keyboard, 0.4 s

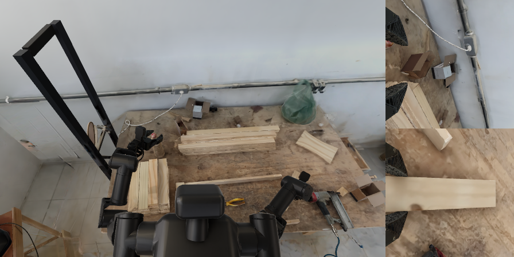R 651 1287 495, 24 91 33, 80 0 -60, 54. L -218 999 765, 40 41 82, 89 2 -45, 60. Camera 1308, 0 78 63, 100 -1 0

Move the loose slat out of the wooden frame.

R> f5 s1 x41
